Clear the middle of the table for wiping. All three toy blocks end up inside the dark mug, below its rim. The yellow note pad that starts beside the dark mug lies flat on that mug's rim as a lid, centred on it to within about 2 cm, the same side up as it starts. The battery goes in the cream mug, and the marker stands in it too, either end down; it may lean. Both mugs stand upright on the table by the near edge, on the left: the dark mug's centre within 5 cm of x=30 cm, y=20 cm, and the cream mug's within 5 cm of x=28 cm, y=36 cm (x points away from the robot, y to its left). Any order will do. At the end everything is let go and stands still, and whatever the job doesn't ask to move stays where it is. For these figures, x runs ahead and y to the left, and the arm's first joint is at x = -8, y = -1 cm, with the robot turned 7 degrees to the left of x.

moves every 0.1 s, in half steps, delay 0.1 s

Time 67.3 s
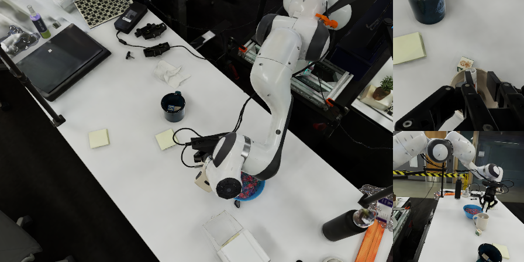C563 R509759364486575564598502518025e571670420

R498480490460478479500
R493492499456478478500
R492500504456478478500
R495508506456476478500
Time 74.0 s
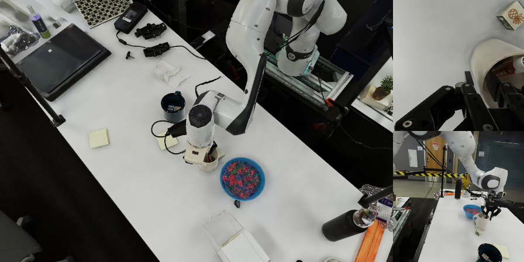C563 R501777359499600500587500549025e560651444

R499500502500500500475
R500500503500500500479
R502498501500500500489
R502500501500500500495
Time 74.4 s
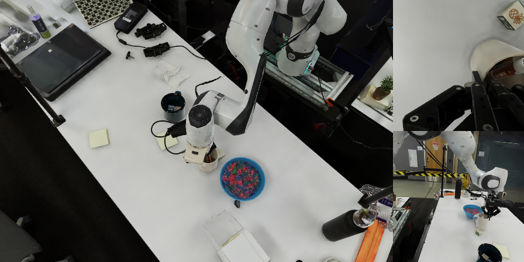C563 R501777359499600500587501549006e560652444

R502500501500500500495
R502500501500500500495
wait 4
R502478501
R502456501
R502414501
R505378504
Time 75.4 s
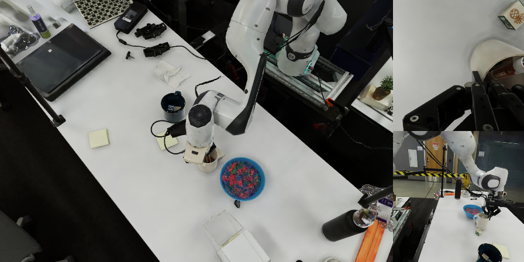C563 R500775359498600500587502549006e561650445

R510346506
R519328508
R548356509500498494495
R572390508501498493495
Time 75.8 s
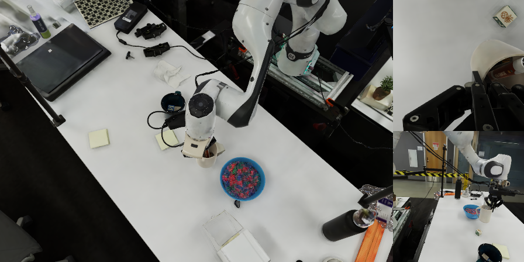C563 R500754357496600500588503548006e566643447

R593426507501496493495
R607460509501498493495
R616480511501500493495
R619488514
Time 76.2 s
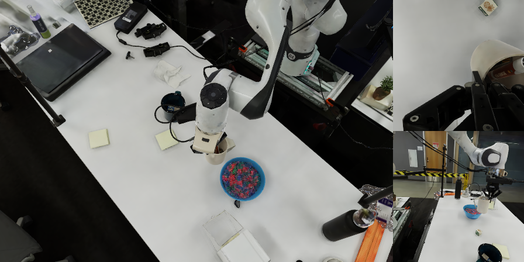C563 R511746355498600500587502550006e572637450

R592490515
R589490512
R590492511
R602496510
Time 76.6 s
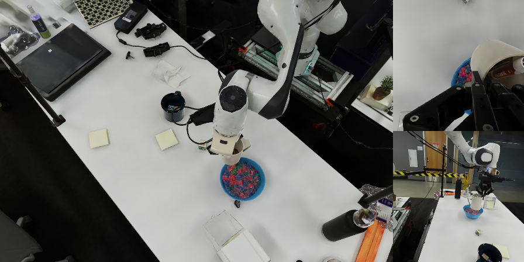C563 R524746355499600501587500550006e577634451

R583494510
R588496511
R589496509
R600498508
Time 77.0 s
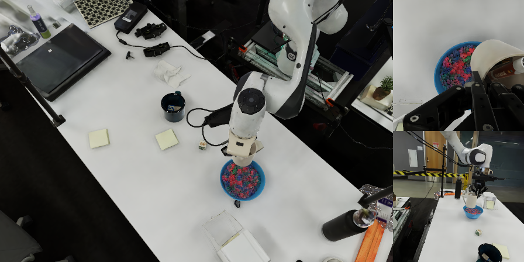C563 R536747354500600501587500550006e581632451

R582496508
R584498508
R587500508
R596502507
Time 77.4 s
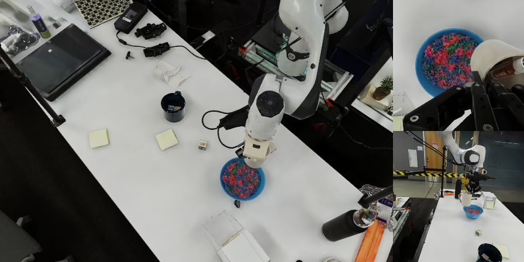C563 R547749352500600501587500550006e585630452

R579500509
R580500510
R583502510
R593504507
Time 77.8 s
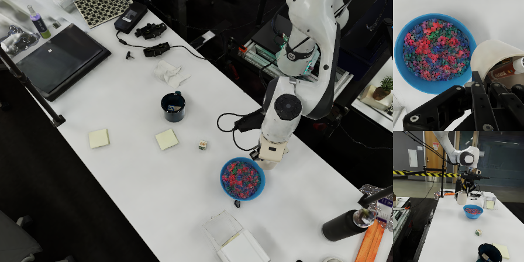C563 R559751351500600501587500550006e589629452

R576502509
R579504509
R580506507
R589510506
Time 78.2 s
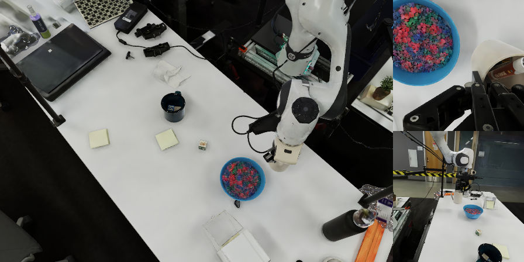C563 R571754350500600501587499550006e591628451

R569506508
R572510508
R573514506
R580522504
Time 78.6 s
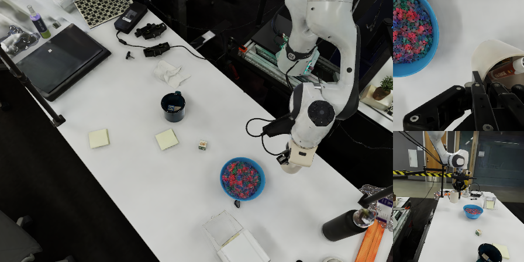C563 R582756350501600501587499549006e594628450

R563516506
R554528504
R541536503
R536542501
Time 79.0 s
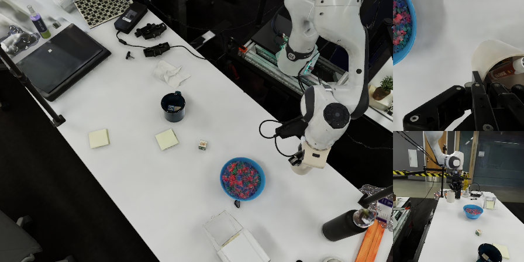C563 R592760350500600501587500549006e595629448

R533542501
R526534501
R516528500
R507524501
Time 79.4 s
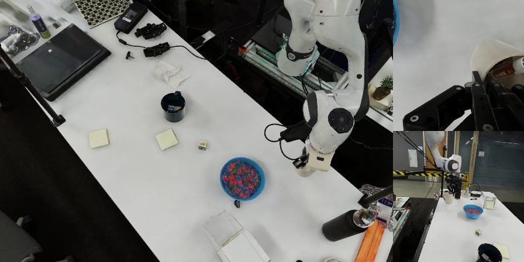C563 R597766349500600501587499549006e594631445

R502520501
R500518503
R500518503
R500518503
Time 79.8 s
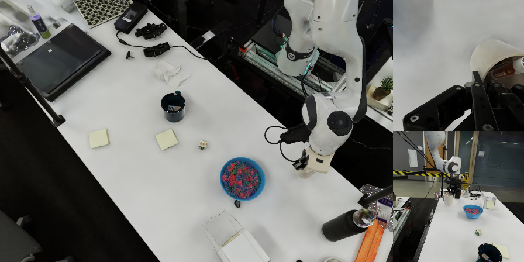C563 R597769349500600501587499549006e593632443

R500514503
R500508503
hold
hold
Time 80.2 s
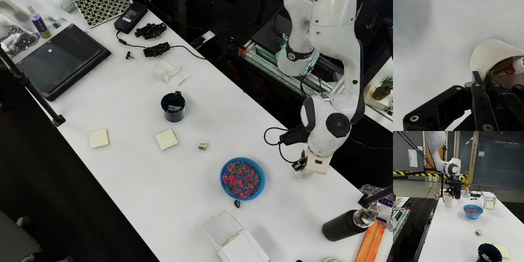C563 R597771349501600501587499549006e592633442

hold
R500496503
R499498504
R499498504
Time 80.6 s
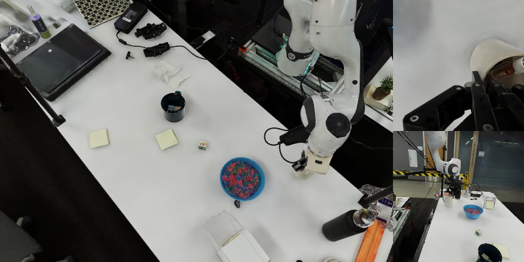C563 R597771349501600500587499549006e592633442

R499496504
R499496504
R499496504
R499496504
R499496504
R499496504
R497506503
R497512503
R497518503
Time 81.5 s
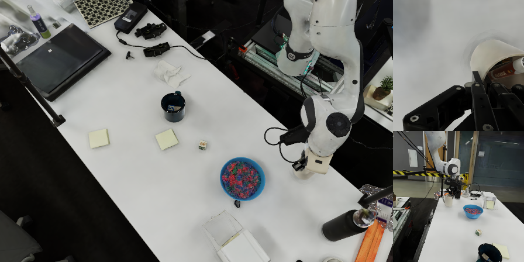C563 R597772349500600500587500549006e592633442

R499520502
R501522498
R503526497
R504528495
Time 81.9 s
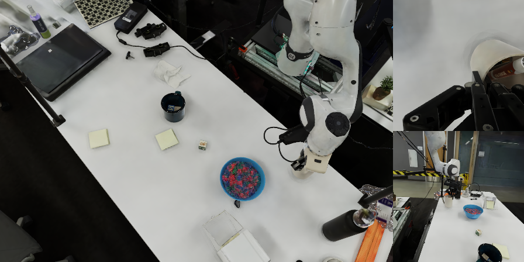C563 R597774350499600500587501549006e592633441

R504528495
R504522493
R504518493
R504512493
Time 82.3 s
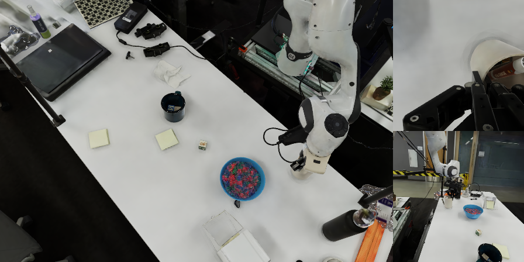C563 R597776351499600500587501549006e592634440

R502510491
R502510491
R502510491
R502510491
R502510491
R502508491
R502506491
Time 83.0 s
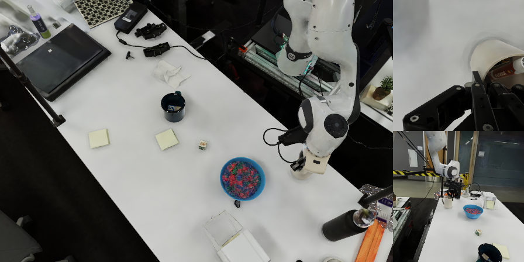C563 R597777351500600500587500549006e591635440

R499504492
R499502492
R498500493
R500500494
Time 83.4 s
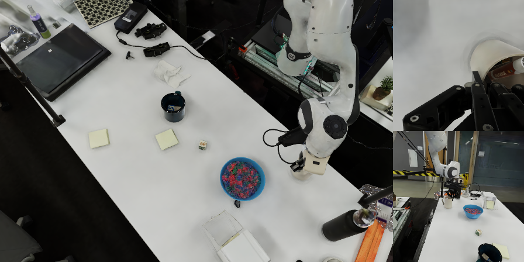C563 R597777350500600500587500549006e591635439

R500500494
hold
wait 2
R500500497500500500523
R500500497500500500523
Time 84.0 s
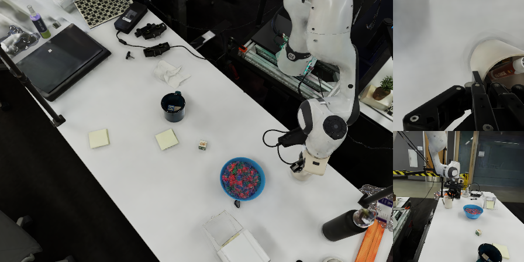C563 R597777350500600500587500549007e591635439

R500500500500500500521
R502500501502500501511
hold
hold
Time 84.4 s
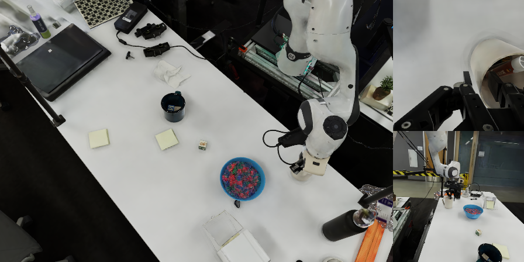C563 R597777349500600500587500549029e591635439

hold
hold
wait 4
R499478504
R500456506
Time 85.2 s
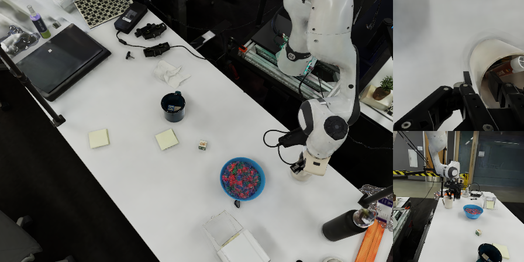C563 R597777350499600500587500549029e591635439

R501428508
R501404514
R474392528498510499500
R445390540498516499500
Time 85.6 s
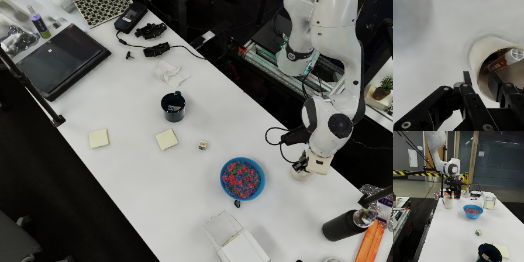C563 R597768349499600500588501547029e594632444

R419418553498520499500
R409450559498518499500
R409476562500518497500
R434490554500512497500
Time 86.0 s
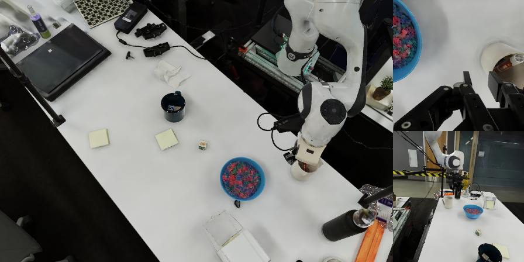C563 R583758353498600500593502536029e596627451

R435498550500512497528
R435498547500514497528
R423498548500516497525
R437496541497512497515
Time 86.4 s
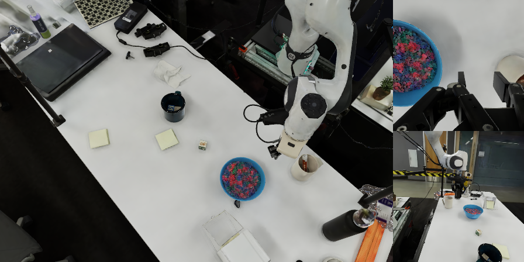C563 R572758358499600501596501528051e594626453

R434498541497512497505
R434500541497514497500
R424504544497516497500
R441502536497512497500
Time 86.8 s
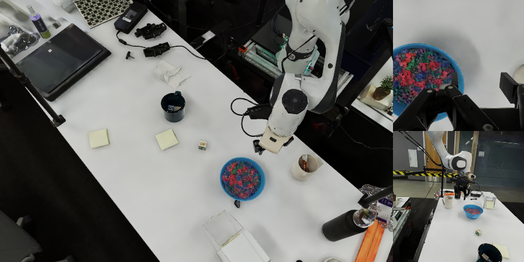C563 R560759363498600502598501519057e592626455

R436506535495512496500
R435510534495514496500
R425514534494516498500
R440512525494512498500
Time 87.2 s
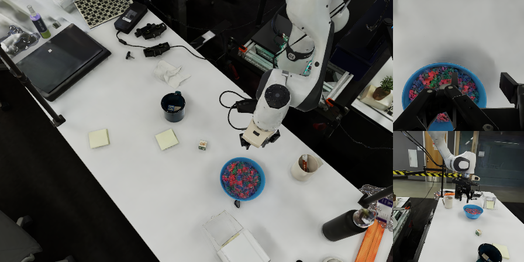C563 R549760368498600503599501511057e590627456

R435516521493512496500
R431518520493514496500
R420520521494516498500
R433518514495512496500
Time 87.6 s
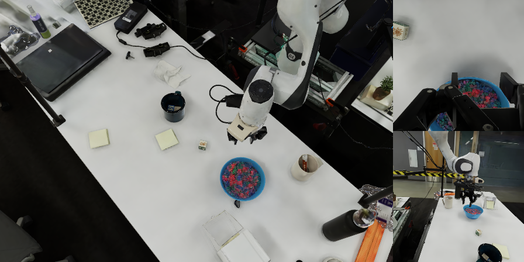C563 R539762373498600503600502502057e587628456

R429520513494514498500
R426522514494514498500
R416524516494516498500
R430520512494512498500
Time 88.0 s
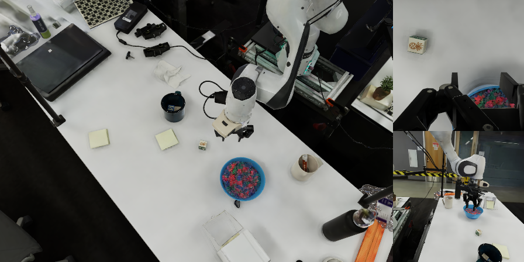C563 R530764376499600503600501495057e583629456

R427524512494514498500
R424528512494514498500
R416532516494518498500
R431528510493514499500
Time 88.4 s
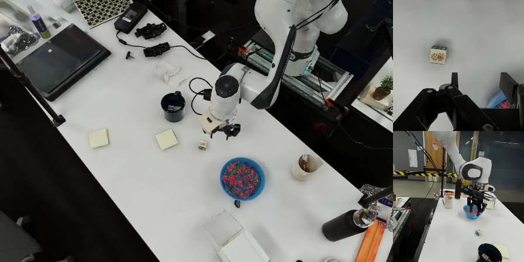C563 R517767381499600503599501486057e577632455

R438538508493514499500
R449544504493514499500
R455546501494514498500
R460544501496514499500
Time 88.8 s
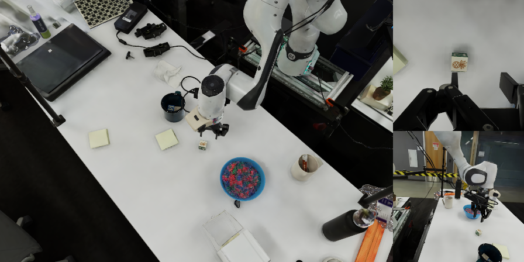C563 R509772384500600503598501479057e572636453

R466536497494512500500
R475532495494508500500
R485528493494504500500
R491526492
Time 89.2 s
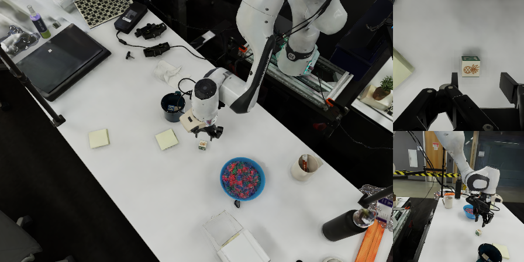C563 R505777384500600503597501475057e568639451

R492524494
R494524495
R493524496
R493522496
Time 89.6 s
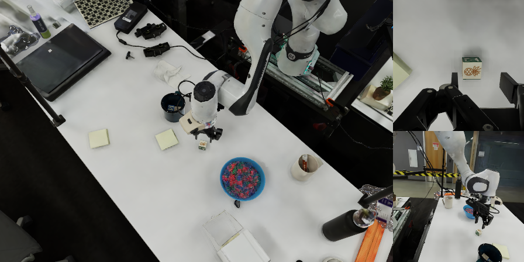C563 R505780384501600502597500474057e567641451

R493516496
R491510495
R492504494
R494502495
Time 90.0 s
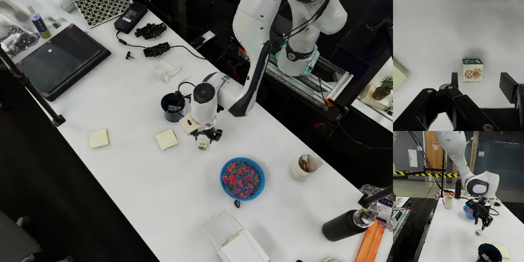C563 R505782384501600502597500474057e566642450

R494502495
R495502496
R495502496
R495502496
R495502496
R495502496
R496502499
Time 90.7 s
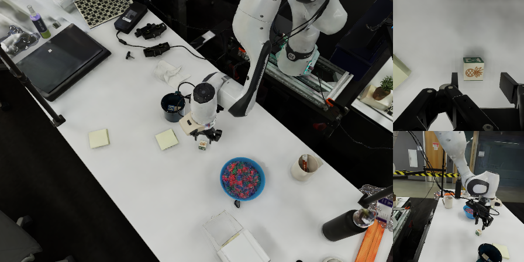C563 R505782383500600501597500474057e566642450

hold
hold
hold
hold
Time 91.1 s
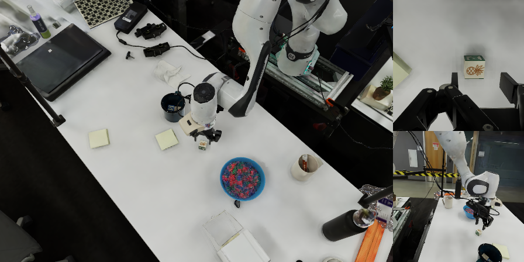C563 R504782383500600501597500474057e566642450

hold
hold
hold
R506500500
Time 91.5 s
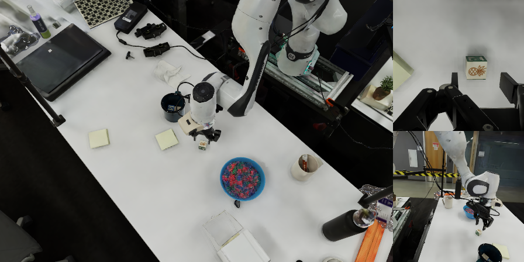C563 R504782383500600500596501474057e565642450

R506500500
R506500500
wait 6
R499514502
R500526500
R500530500
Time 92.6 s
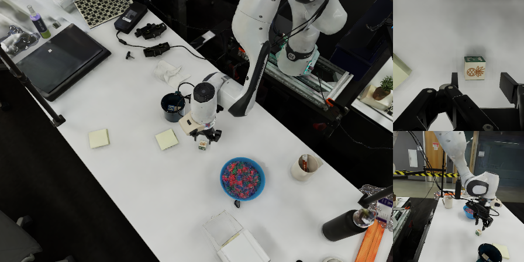C563 R505783383500600500597500474057e565642450

R500534500
R497534500
R494530500
R493522499
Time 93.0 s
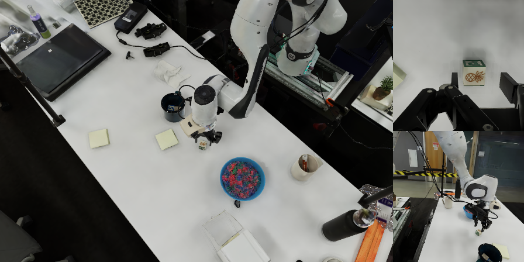C563 R506788383500600500597500475057e564644449

R492520501
R490518499
R490520499
R490522499
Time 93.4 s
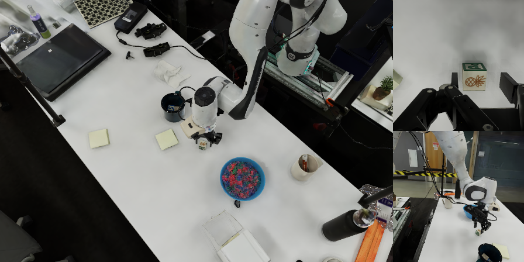C563 R506790384500600500597500475057e563645448

R490518497
R490514497
R488508495
R488504495
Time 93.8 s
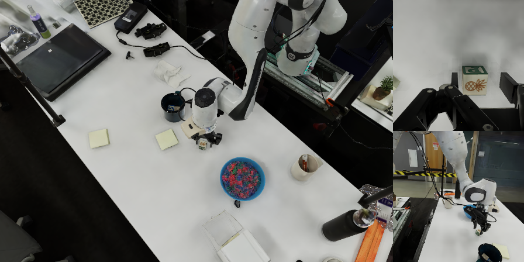C563 R506792384501600500597499475057e562646448

R487504497
R487504497
R487504497
R488504495
R488504495
R488504495
R491504495
R491504495
R491504495
R491504495
R491504495
R494504495
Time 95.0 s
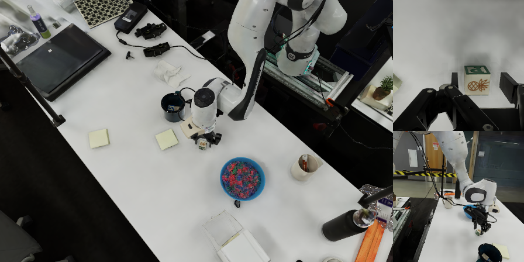C563 R505792384500600500597500474057e562647448

R498502496
hold
hold
hold
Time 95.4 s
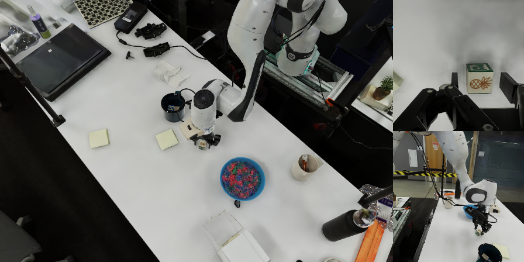C563 R504793383500600500597500474057e562647447

hold
hold
hold
hold
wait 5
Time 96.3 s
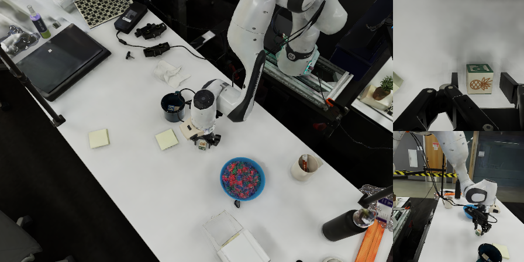C563 R504793383500600500597500474057e562647447

R500498500500498500460
R500498500500498500460
R500498500500498500460
R500498500500498500460
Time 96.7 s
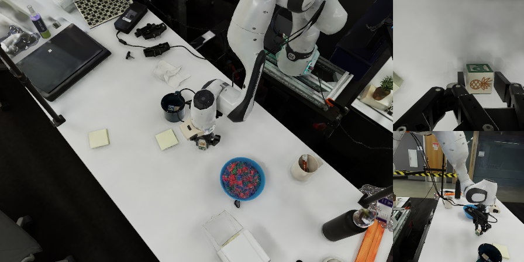C563 R504793383500600500597500474033e562647447

R500498500500500500468
R502500501500500500471
R502500501500500500471
R502500501500500500471
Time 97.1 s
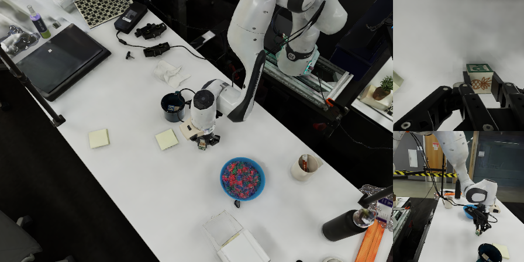C563 R504792383500600500597500474030e562646447

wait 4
R500478503
R500456503
R486424520
R475398536
R457388563
R448388587
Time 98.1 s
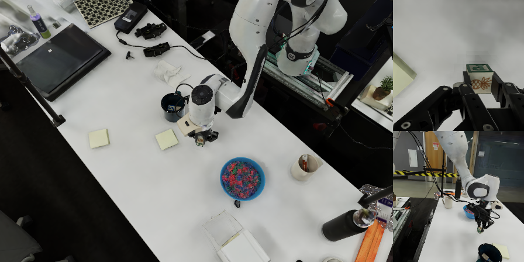C563 R500781386498600502596502473030e565642451

R444398601495498496490
R445408606495496496490
R445416606495496496490
R446422601495496496490
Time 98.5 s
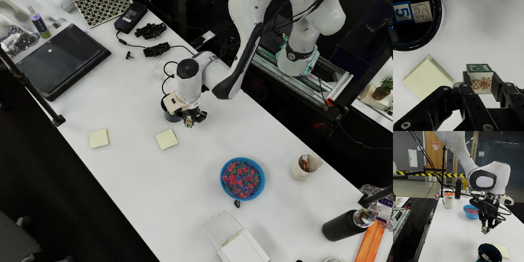C563 R488766402498600503596502473030e568635460

R451434589495496496490
R454444579495496496490
R458452566493496496490
R469468540493496496490
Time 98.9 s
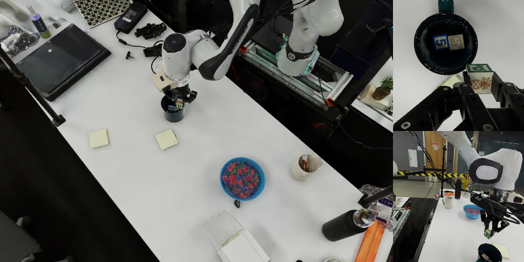C563 R480757417499600503596502473030e570632466

R472488534494496498490
R473504529494496498490
R474512528494496498490
R474516525494498498490
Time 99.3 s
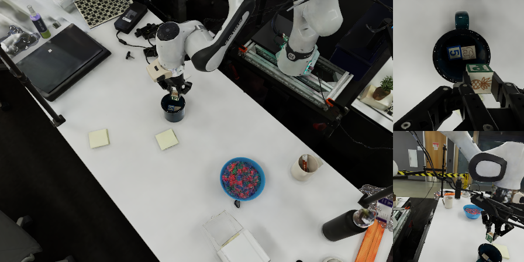C563 R476755423499600503596502474030e570632468

R477516515494498498490
R480522502494498498490
R485524493494496498490
R486528488493496499490
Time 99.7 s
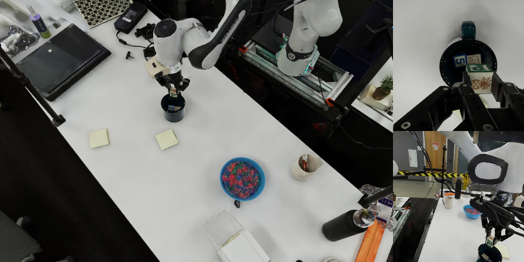C563 R475757426500600503596501473030e569632468

R486528488493496499490
R485530487493496499490
R483530489492498501490
R482524487492498501490
